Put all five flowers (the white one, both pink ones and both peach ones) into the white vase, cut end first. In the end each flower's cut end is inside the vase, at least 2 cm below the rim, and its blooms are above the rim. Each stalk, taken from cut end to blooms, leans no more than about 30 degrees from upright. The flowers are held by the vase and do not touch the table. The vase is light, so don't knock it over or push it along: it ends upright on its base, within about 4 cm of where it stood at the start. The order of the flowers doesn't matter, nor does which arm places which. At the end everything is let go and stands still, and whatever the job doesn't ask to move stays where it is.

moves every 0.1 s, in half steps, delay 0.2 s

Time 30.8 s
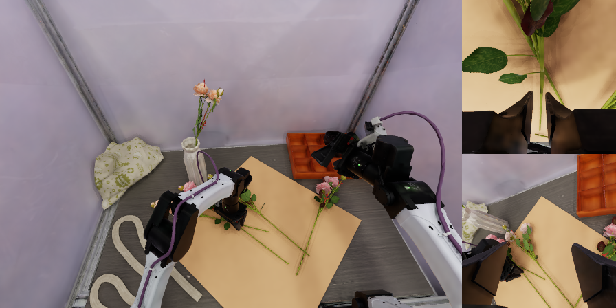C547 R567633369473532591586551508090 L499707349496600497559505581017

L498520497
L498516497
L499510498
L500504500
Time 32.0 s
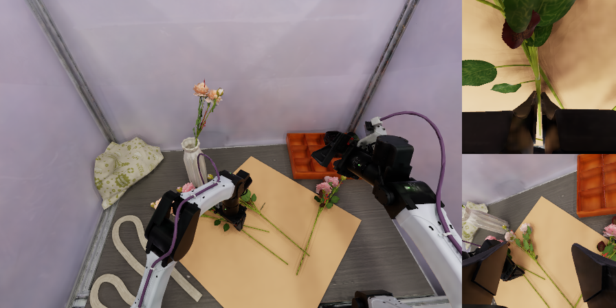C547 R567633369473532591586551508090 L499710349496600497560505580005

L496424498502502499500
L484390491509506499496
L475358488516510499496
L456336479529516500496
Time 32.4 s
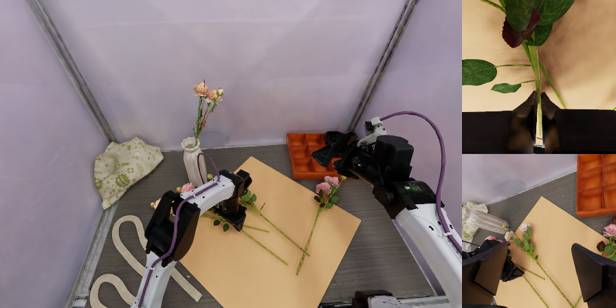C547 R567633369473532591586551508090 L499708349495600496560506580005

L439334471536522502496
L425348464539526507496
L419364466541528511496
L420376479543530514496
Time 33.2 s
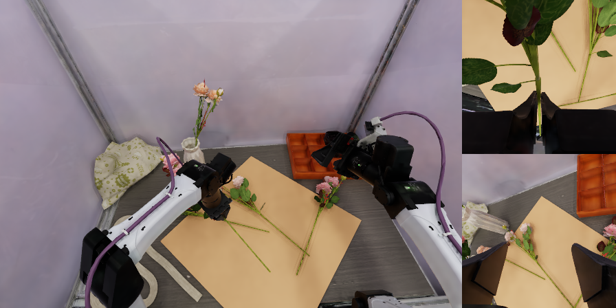C547 R567633369473532591586551508090 L485666341500595531576480561005

L437386531550528517496
L441384545555526516496
L450378558558526514496
L458370573561526512496
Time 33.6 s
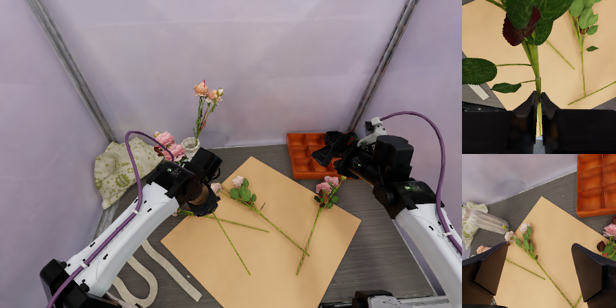C547 R567633369473532591586551508090 L477653341501588548586475544005

L463364581563526510496
L467362590566526511496
L469362594566526511496
L473362598567526510496
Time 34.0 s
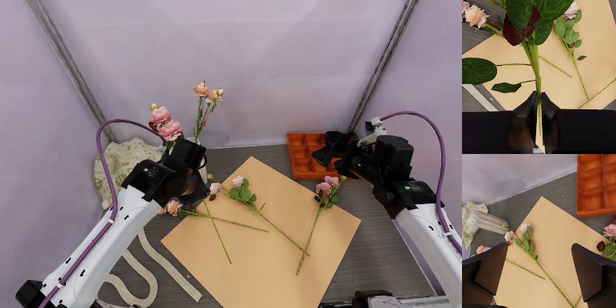C547 R567633369473532591586551508090 L472640349505576564592472526005

L478356602569526509496
L484354608569528509496
L494378584557522505496
L495380588557522505496
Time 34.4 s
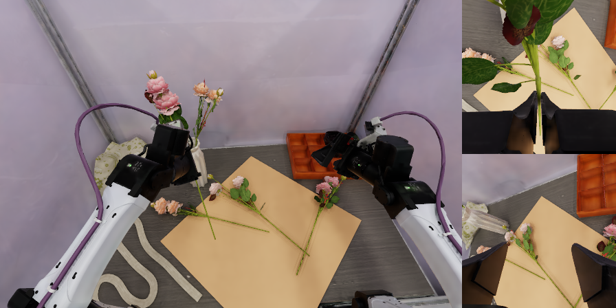C547 R567633369473532591586551508090 L467628360508561579596475509005

L496384597556524508496
L489370614562526509496
L493382592554520504496
L492376595557522505496
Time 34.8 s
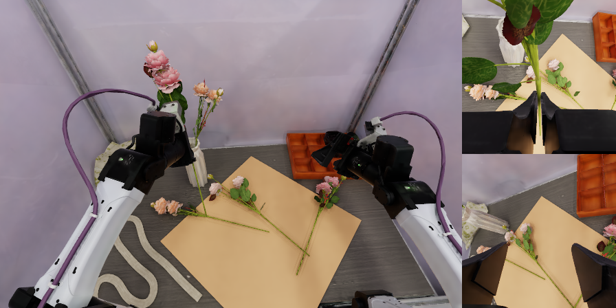C547 R567633369473532591586551508090 L465619372514547587598479495005

L492368595559524508496
L493380582554520504496
L483374592556518508496
L484372593557522509496
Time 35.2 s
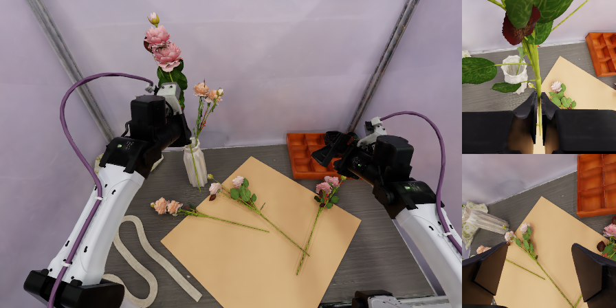C547 R567633369473532591586551508090 L463609385520533592598485485005

L487378577552518506496
L484382572552516506496
L487392559548516506496
L488388554548516506496
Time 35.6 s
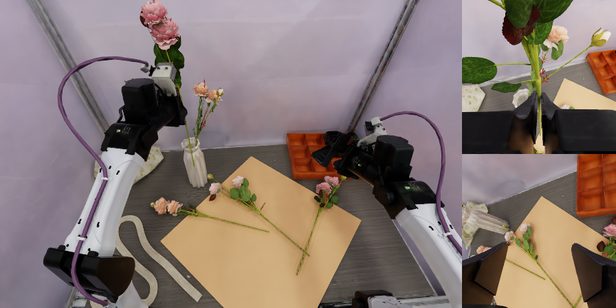C547 R567633369473532591586551508090 L460602397525522594597492477005

L485394549545514506496
L487414531537510504496
L494420519531508503496
L496426508527506501496
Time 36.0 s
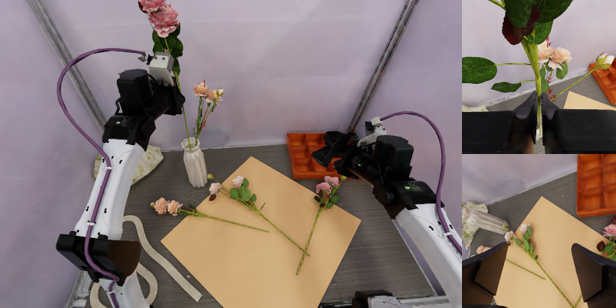C547 R567633369473532591586551508090 L459596405530512595595498470005

L495430503526504499496
L493438500523502499496
L490442500522502500496
L490442500522502500496
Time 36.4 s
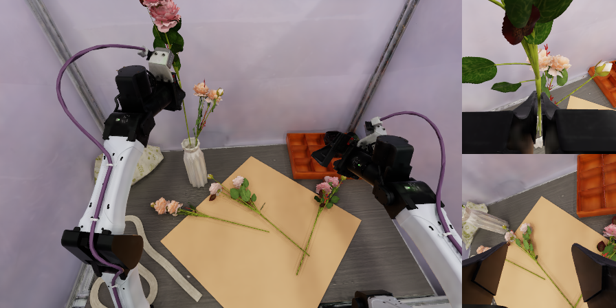C547 R567633369473532591586551508090 L460594406532510594595499468005

L490442500522500500496
L493444500521500498496
L497454499516500499496
L499470498512500499496
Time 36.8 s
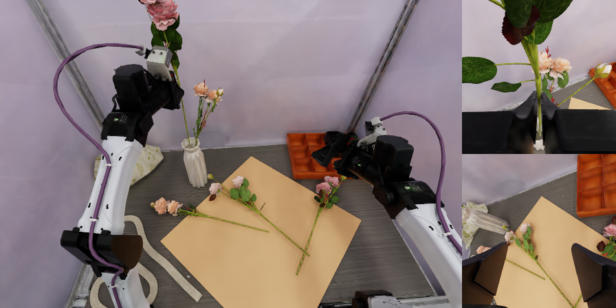C547 R567633369473532591586551508090 L458591406532505595595501468005

L500486500
L498504501
L498510501
L498512501
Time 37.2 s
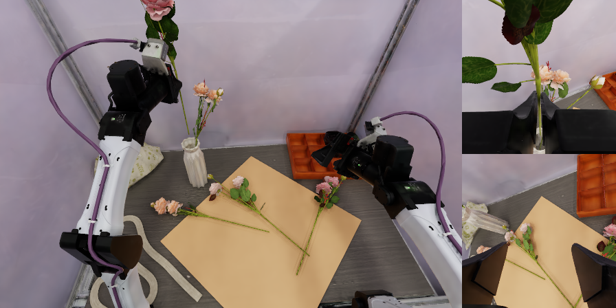C547 R567633369473532591586551508090 L459585406533499595595503467005

L500514500
L498514501
L498512501
L499504498
hold
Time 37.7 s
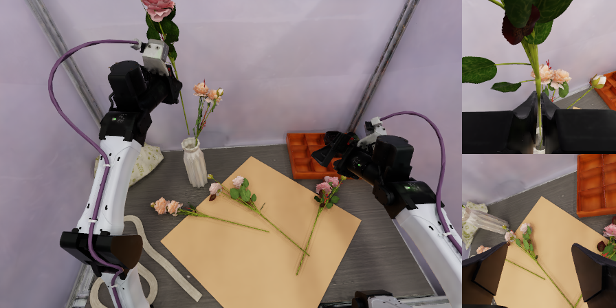C547 R567633369473532591586551508090 L459586407533500595595503467005

hold
hold
hold
hold
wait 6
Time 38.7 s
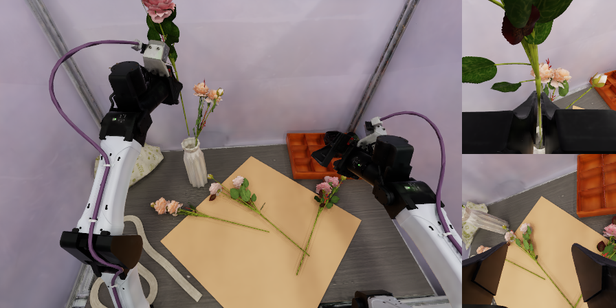C547 R567633369473532591586551508090 L459587407533501595594502467005

L501496497
L501496497
R499526488486502497492 L500522500
R499552477473506496492 L500550500
R501574466459510494486 L498570501
R499588460452512494491 L499560506511500498496
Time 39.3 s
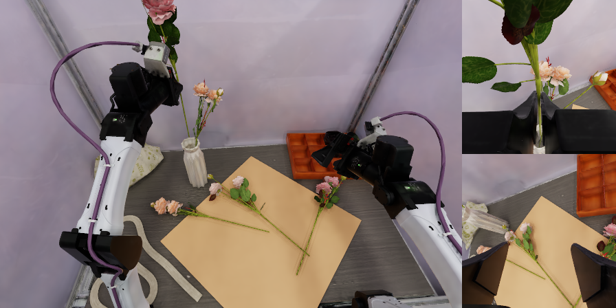C547 R567634369473535590586551506082 L459593406533505594594501467005

R500596457448514492485 L498542508518500498496
R501594456448514492491 L497534509522500497496
R503590454449516489486 L493532512521500495496
R504586453449516489491 L492532513518500495496
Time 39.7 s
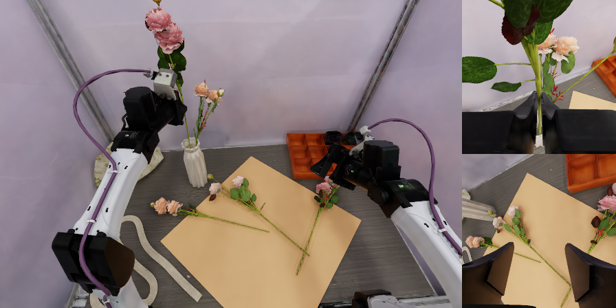C547 R566645364477552582588548494069 L459609406533510594594500467005

R504584453450518488485 L490532517513500491496
R504580453452518487491 L491536518509502489496
R504578453455518487487 L492540520507502485496
R504578453454518486493 L493550522503502483496
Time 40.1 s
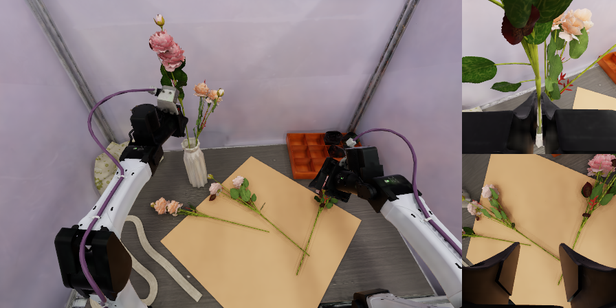C547 R566660358485574565590538477050 L457622408532509594595499468005

R505578451454518486492 L496564522499502484496
R504580446453516484500 L501576523497502485496
R502580443455516484500 L503588522497504488496
R504580439457516483500 L505592521497504488496
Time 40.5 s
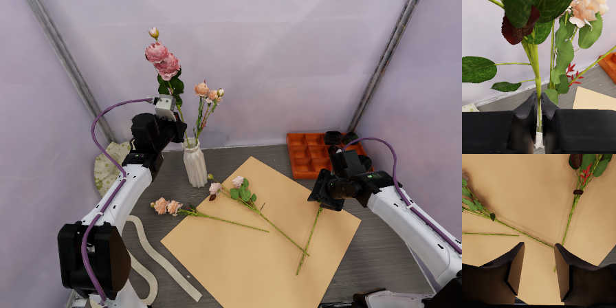C547 R565672352493587549590527466041 L455629409531508595595494469005

R505582436459516482500 L505586518498504489496
R506588431459514482500 L504576517500502490496
R509584436463512484500 L505548514504502492496
R510578444468512485500 L506526513505502494496
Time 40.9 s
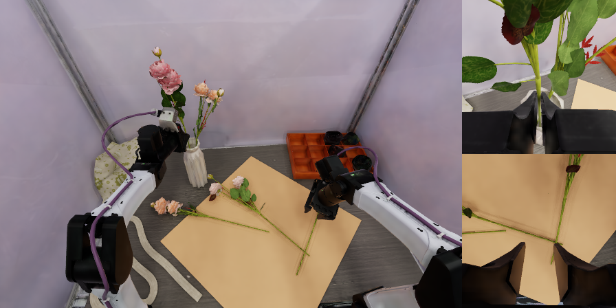C547 R563682347499594534589516458041 L455643410532512594594490469005

R513566455475510485500 L505508514505502494496
R512560465481508486500 L505504511507502495496
R512554475486506490500 L505508511
R512550482490506492500 L504510509
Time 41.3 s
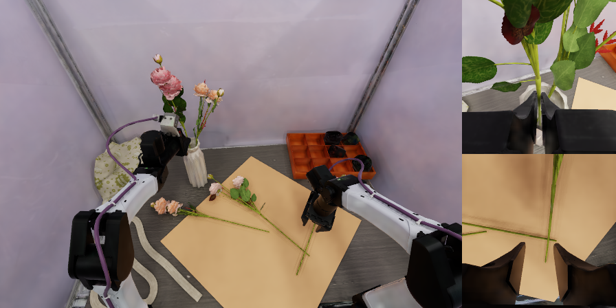C547 R563692341504598521589507454041 L455645410533511594594489469005

R511544485492504491500 L503514508
R511542488493504493500 L503516505
R512538489494504492495 L501508502499500498516
R514536488494504492495 L500500500499500498516
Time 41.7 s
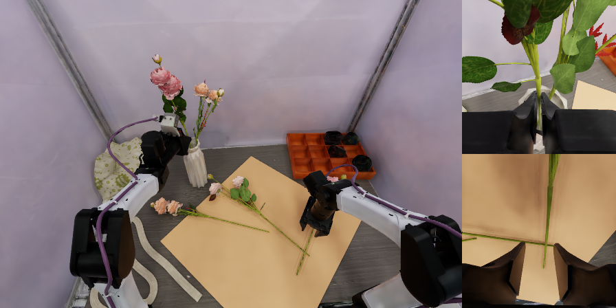C547 R563698341505598519588505453041 L455646412533509594594488468005

R514532488494504492494 L499494498500500500514
R514528488494504492500 L499494498
R515526487493504493500 L491490472
R514526485493504493500 L483488446497498499500
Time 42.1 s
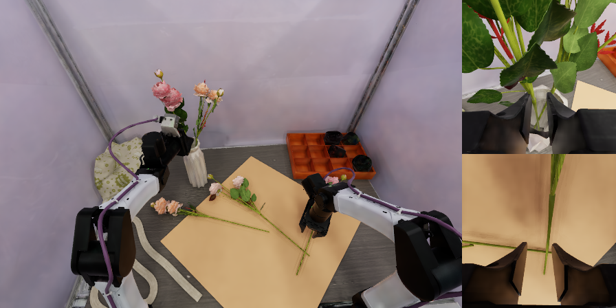C547 R563701341505598519588505453034 L455646412534508594594488468020

R516524484493504493500 L477492421492496498500
R515524483493504493500 L480496407488494496500
R516522482493504493500 L495512419480490492500
R514522481493504493500 L506528431473484489500
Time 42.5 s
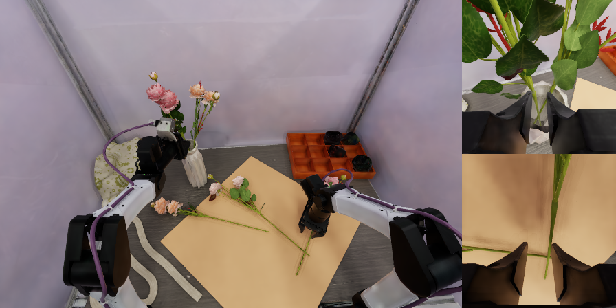C547 R563703342505598520588505453034 L452646404532508594594487469020

R515520480493502493500 L518548444464476486505
R515520480493502493500 L522562451458470485505
R515516480493502493500 L526568453454466483506
R514514481493502493500 L519568453454462483500
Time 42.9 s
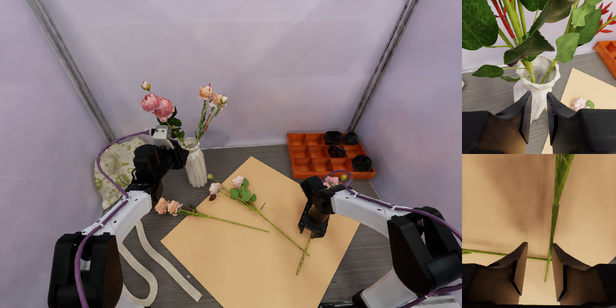C547 R563705342505598520588505453034 L455651396527517595595477477024

R515512480492502491500 L512566453453460484500
R515514480490502492500 L509564450453458484500
R515512480490502492500 L509562450454458486500
R512508482492502496500 L509558450455458484500
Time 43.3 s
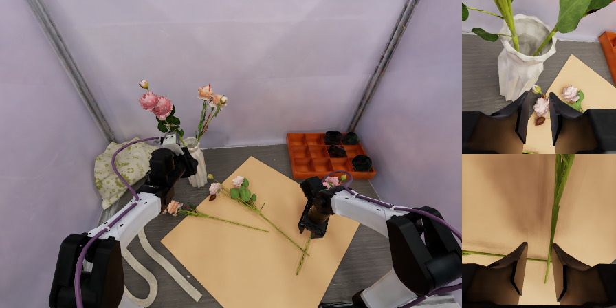C547 R563706342506598520588504453034 L460661391517535592594466495026

R510502486495502496500 L509554453457458486506
R504500492 L510550457457458486506
R503498498 L509550460455458487507
L508556458453458488500
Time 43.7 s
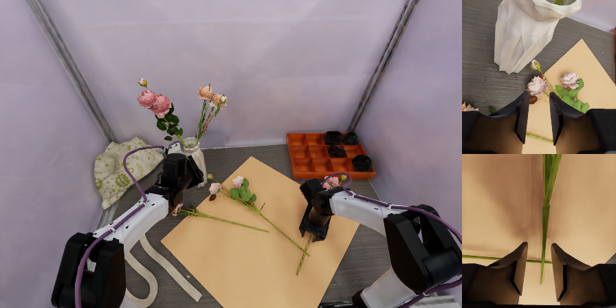C547 R564707340508598516588501453034 L463669385509550586590459515029

R499496503 L506560452452458489500
R499496503 L506560448452458489500
R499496503 L506556448451460492505
R498496504 L506552448451460492505
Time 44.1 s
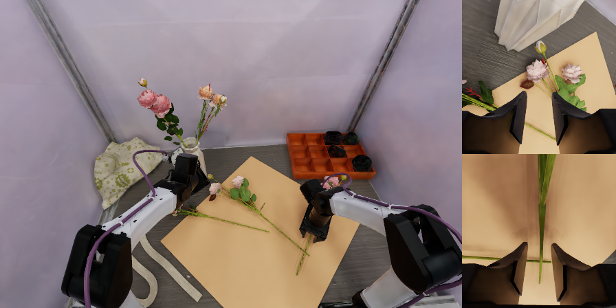C547 R565707339509598516588500453034 L466677381501565576581455537034

R498496504 L503548447452460494505
R498496504 L502546443452460494500
R498498504 L501544441451462495500
R498498504 L501540441451462495500
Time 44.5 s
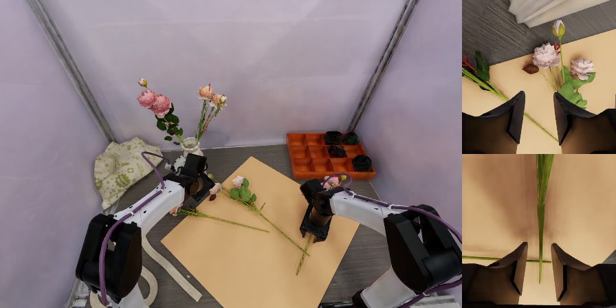C547 R565707339509598516588500452034 L470685376496581559568459561039

R498498504 L503534440449464493500
R498498504 L506532435448464492500
R498498504 L507526432448466492500
R498498504 L506522431448466492500
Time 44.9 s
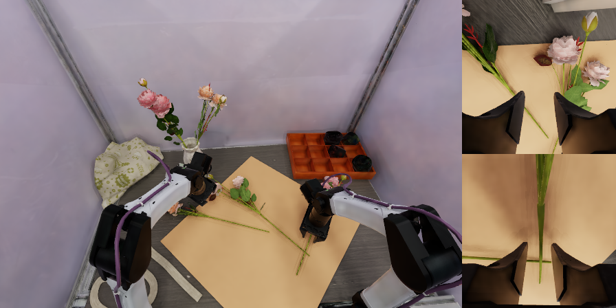C547 R565707339509598516588500452034 L471691372493591542553468579039

R498498504 L506516431448468492500
R498498504 L504512432447468493500
R499498503 L502514436451470495500
R498498504 L499520438453474496500
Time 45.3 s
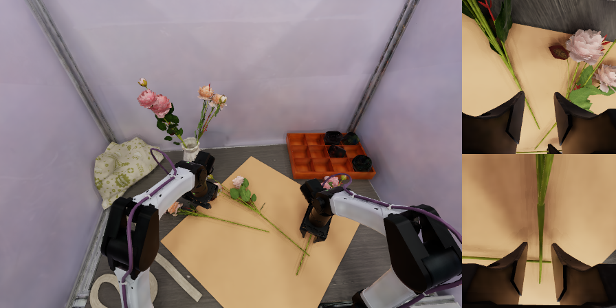C547 R565707339509598516588500452034 L474694368495597524538480590039

R499498503 L491536441460480498500
L488542450467486501500
L486540459475492502500
L486540459479496505491
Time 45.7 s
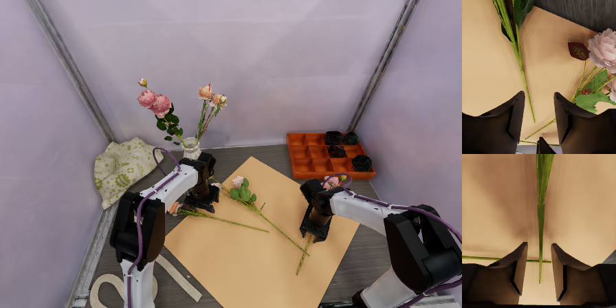C547 R565707339509598516588500452034 L475699365499599511527490596039

L486538461483498507491
L487534467486498507493
L488530472487500506500
L486528473487500506500
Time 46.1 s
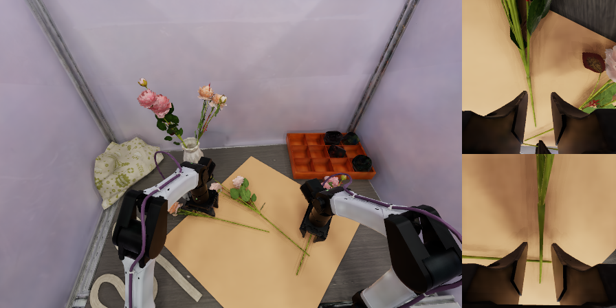C547 R565707339508598516588500452034 L475704363499600507525494597031

L486526473487500506500
L486526473486500507500
L485524471486502507500
L487518470486502507500
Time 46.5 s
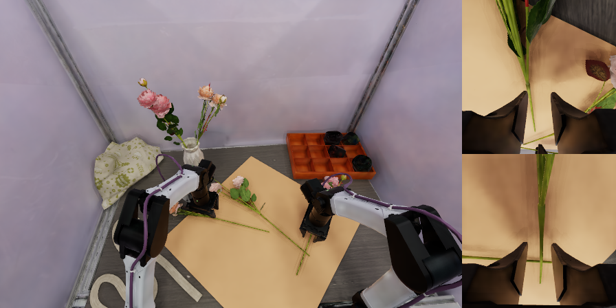C547 R565707339508598516588500452034 L475707363500600507525493597031

L486512469486502507500
L486508469486502507500
L486508469486502507500
L486508469486502507500
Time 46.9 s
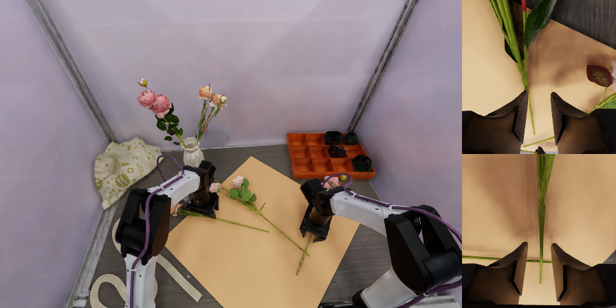C547 R565707339508598516588500452034 L475708363500600507525493597031

L486508469486502507500
L488506472488500508500
L488504475490500507500
L490502482493500505500
L493500490
L496498498
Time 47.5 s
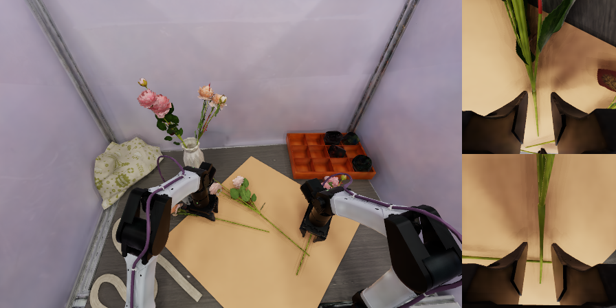C547 R565707339508598516588500452034 L474709360498600502525499597031

L497498502
L498496504
L501496504
L501496504
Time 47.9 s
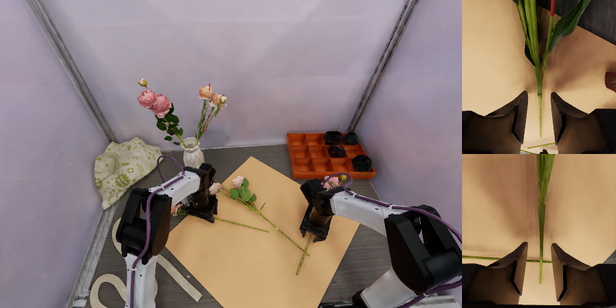C547 R565707339508598516588500452034 L474710359497600501525500597031

L501496504
L502496503
L502496503
L502496503
L502496503
L502496503
L502496503
L502496503
L502496503
L502496503
L501504502
L499512503
L499512503
L501510502
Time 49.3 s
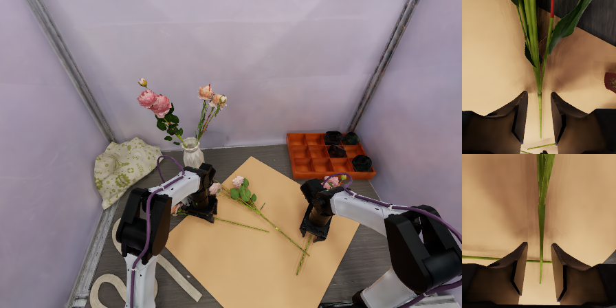C547 R565707339508598516588500452034 L473710359496600501525500597031

L501508504
L501508504
L501508502500500500469
L501508502500500500469
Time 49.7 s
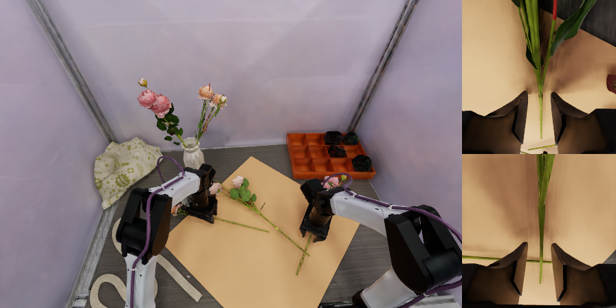C547 R565707339508598516588500452034 L473710359497600501525500597031

L500508500500500500480
L500508500
L499478498
L497448499501502502500
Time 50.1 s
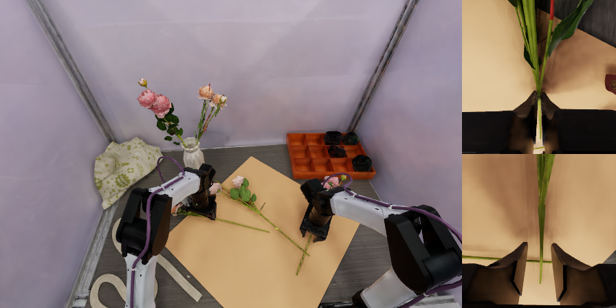C547 R565707339508598516588500452034 L474711360497600502525499597004

L493420497502504503496
L490394500506506505496
L482376498513508508496
L474370494517512510496
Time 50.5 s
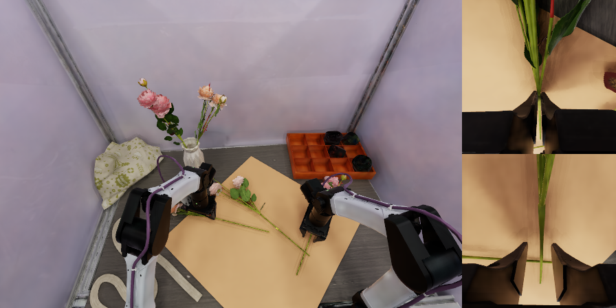C547 R565707339508598516588500452034 L473707360496600501525500597004

L465376488519516514496
L459382487520518518496
L457388486521520520496
L456388489523520523496
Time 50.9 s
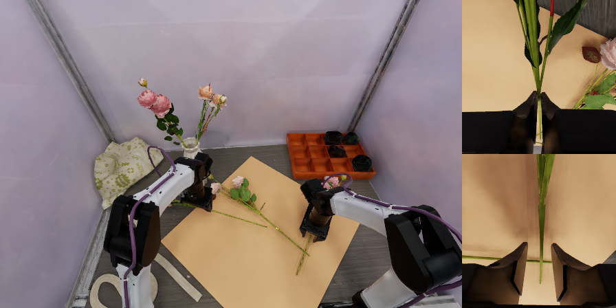C547 R565707339508598516588500452034 L470693360493599509529493596005

L456386492525522522496
L457384493526522524496
L457384498526522524496
L459384497527522525496
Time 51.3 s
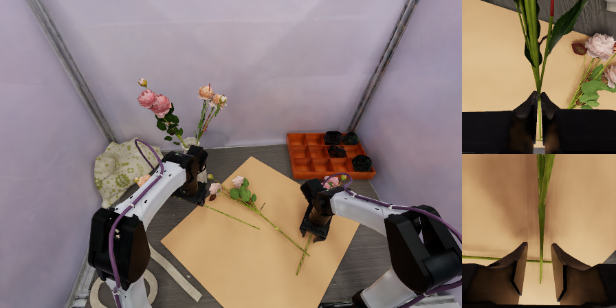C547 R565707339508598516588500452034 L465679358485597520537487592005

L460386498527522525496
L462384497527522525496
L467382498530522526496
L470380501530524526496
